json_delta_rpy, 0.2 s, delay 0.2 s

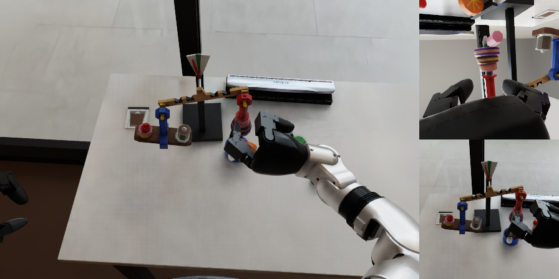R 361 -68 153, 91 38 -19, -37 92 8, 42, tips -15 51 127, -15 102 124, -48 37 56. L 202 320 126, 15 -56 -82, 99 14 9, 24, tips 22 69 121, 25 100 126, 51 42 48. Camera 0 -6 709, 50 1 -86, 1 -100 -1

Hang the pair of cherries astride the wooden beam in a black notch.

{"right": {"position": {"x": -6.2, "y": -10.9, "z": -8.9}, "rotation": {"roll": 2.2, "pitch": 6.9, "yaw": -6.2}, "grip": 0.51, "thumb": {"thumb_x": -0.1, "thumb_y": -0.9, "thumb_z": 0.1}}, "left": {"grip": 0.31}}
